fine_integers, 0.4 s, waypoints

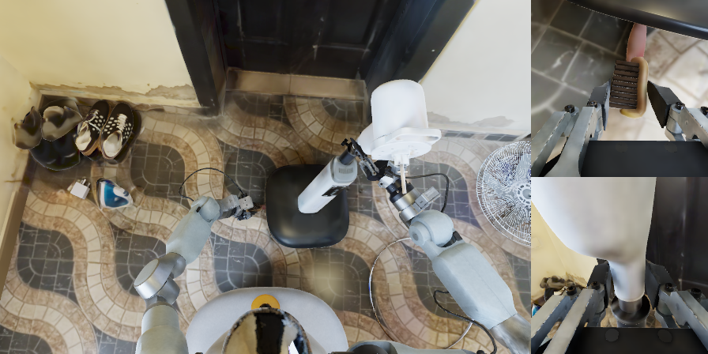R 550 -244 668, 83 56 0, 55 -81 -20, 31. L 497 49 26, 19 -55 -81, -95 -33 0, 40. Camera 152 3 1675, 28 0 -96, 0 -100 0
54966,-24374,66754,-18628,-3743,-17527,3077,49705,4880,2601,21938,-15653,7084,3962

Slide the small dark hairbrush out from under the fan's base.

55312,-25417,66068,-18872,-3468,-17541,1018,50491,12336,3098,21903,-15632,7084,1444
